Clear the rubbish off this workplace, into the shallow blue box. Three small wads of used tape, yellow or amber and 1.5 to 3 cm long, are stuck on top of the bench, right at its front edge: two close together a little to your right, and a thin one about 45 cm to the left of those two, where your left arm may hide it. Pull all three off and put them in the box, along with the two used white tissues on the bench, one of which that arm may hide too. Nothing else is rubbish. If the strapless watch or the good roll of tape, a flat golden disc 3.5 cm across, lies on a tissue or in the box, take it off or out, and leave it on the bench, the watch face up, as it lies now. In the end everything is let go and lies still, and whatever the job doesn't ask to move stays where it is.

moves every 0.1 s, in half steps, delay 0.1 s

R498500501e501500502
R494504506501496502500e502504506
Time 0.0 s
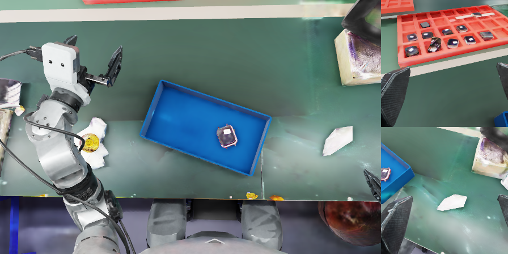C581 R573625254469557576593502537083e573619186 L453629306527530592596498472082e451638230

R485508513502492506500e502508512
R477510520503488508500e502512518
R471514527501484508500e504514524
R461518530501480510500e504516532
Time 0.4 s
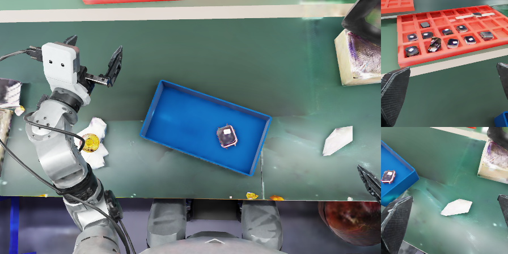C581 R570627257462555574591506542083e573621189 L453629306527530592596498472082e451638230

R453520535499474511500e504518537
R443522538501470510500e504518543
R433524539499466509500e503518547
R424524538499462509500e501518552
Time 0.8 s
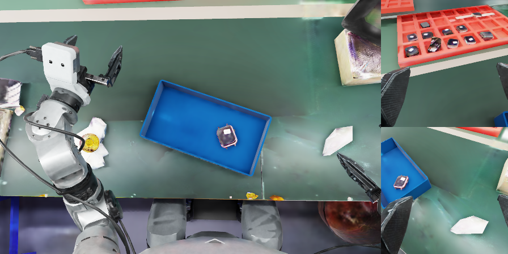C581 R559630265444550566580512559083e574624198 L453629306527530592596498472082e451638230

R417524536500458506500e500516557
R411524532499454503500e499514559
R404524528499452498500e498510564
R402524522498450494500e495506567
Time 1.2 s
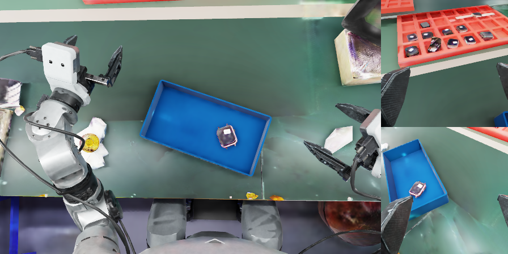C581 R546633271429548551564513576083e573627207 L453629306527530592596498472082e451638230

R399526515499448492500e493502568
R401528508500446487500e491498568
R404530498501444483500e491494566
R413530493501444478500e488490565
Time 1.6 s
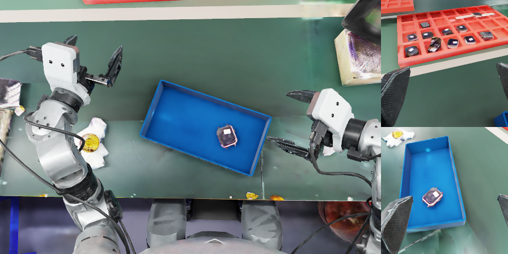C581 R528637273419553527538510592083e572627219 L453629306527530592596498472082e451638230

R422532486503446476500e487486563
R431536483506448473500e486484559
R441536482507450470500e485480556
R454536482506452468500e484478554
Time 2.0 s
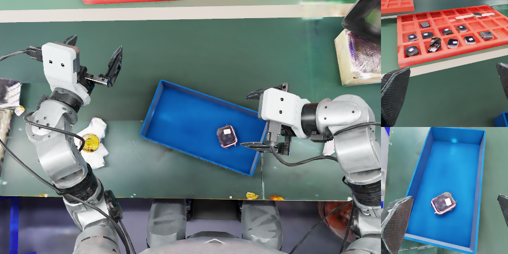C581 R516643271423564503508505600083e570624230 L453629306527530592596498472082e451638230

R465536482508456466500e485476551
R475536483508458466500e485476545
R485532486508462468500e486476540
R493528492509466472500e486478534
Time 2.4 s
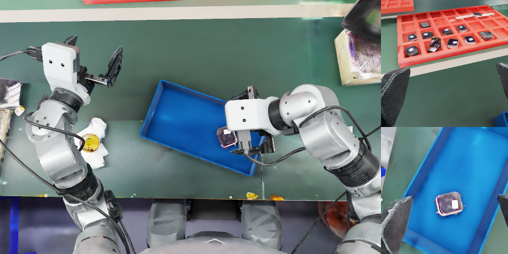C581 R511650268439578488484502599083e567620238 L453629306527530592596498472082e451638230

R498524494510470473500e489478529
R502520499509476476500e489480525
R504514501508480480500e491482522
R503508503508484485500e493486517
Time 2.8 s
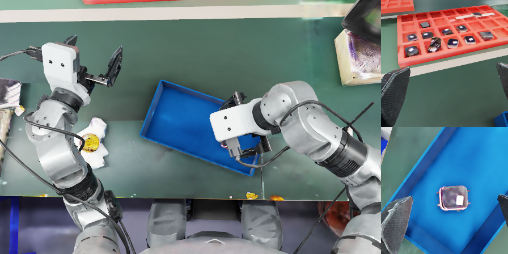C581 R511655266454587483470503595083e566617243 L453629306527530592596498472082e451638230

R499500504508488491500e496490512
R498494507505494496500e496494508
R496490506504496501500
R494488508505498503500
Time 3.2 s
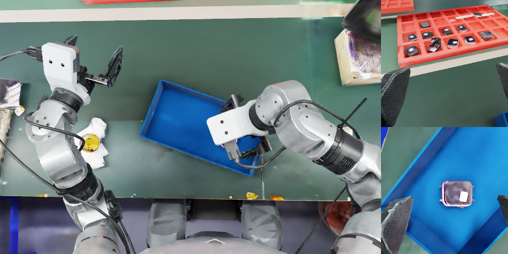C581 R512656266459589481466504594083e565616244 L453629306527530592596498472082e451638230

R492488509507498502500
R494488508507498502500
R494490508
R496492506
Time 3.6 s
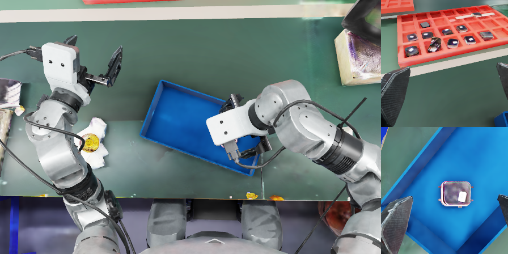C581 R512656266458589482465502594083e565616244 L453629306527530592596498472082e451638230

R497496505
hold
hold
hold
R500530500500504500479
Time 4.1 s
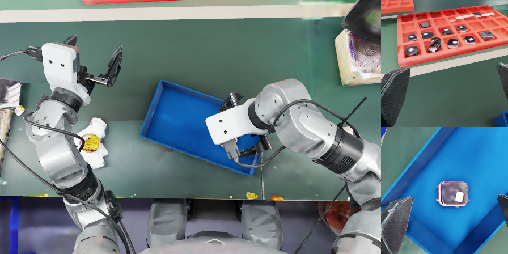C581 R512655267458589483465501594083e565617244 L453629306527530592596498472082e451638230

R501554502500508500479
R503568501497510499489
R504554501499506498500
R504542499
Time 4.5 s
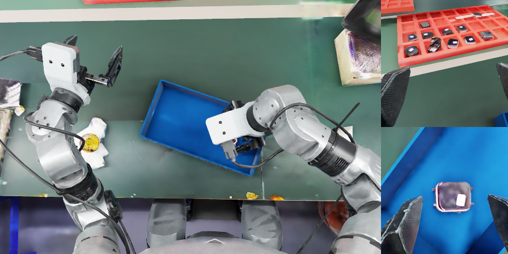C581 R511664267457589485469501595063e564620242 L453629306527530592596498472082e451638230

R503534497
R501528496e498500501
R503522495e501498502
R502514493496500499460
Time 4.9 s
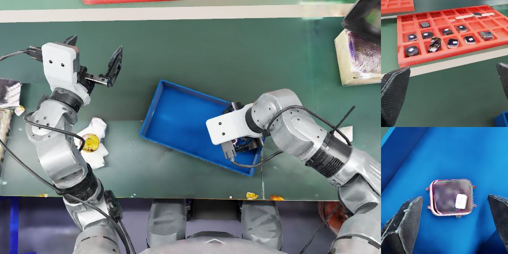C581 R512668268458590487470500595063e563621241 L453629306527530592596498472082e451638230

R499508492496500499460
R502506493496500499471
R502506493497500499476
R500506494497500499477
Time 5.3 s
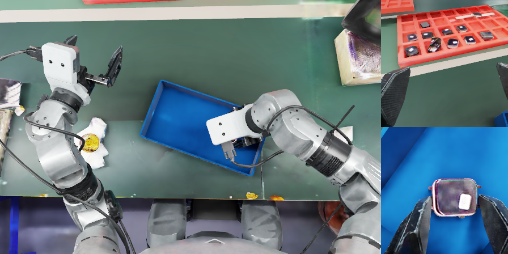C581 R512668268457589486470500595044e563620242 L453629306527530592596498472082e451638230

R500506494497500499477
R500484494
R500460494
R501464496
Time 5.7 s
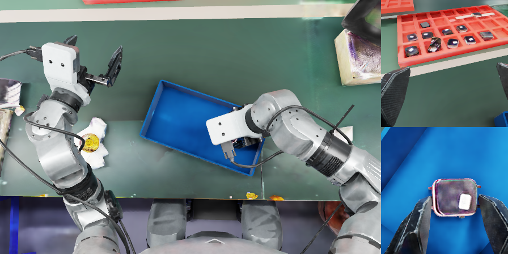C581 R512666267458590486470501595044e564620242 L453629306527530592596498472082e451638230

R498478501
R499490503
R499492503
R499492503
